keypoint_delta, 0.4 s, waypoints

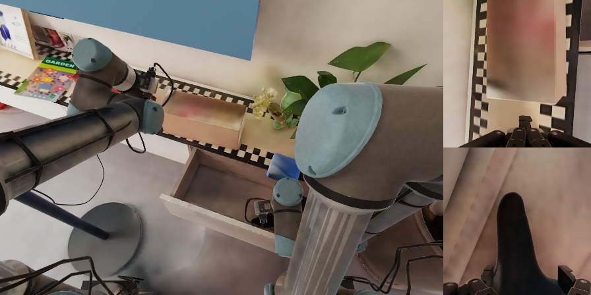R 221 876 236, 14 99 7, -9 -6 99, 80. L -244 605 574, 16 89 42, -24 45 -86, 0. Camera 1018, 1 85 52, 100 -1 0

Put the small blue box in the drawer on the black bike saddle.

R437456485534508596585413573 L500500500499502496501498504
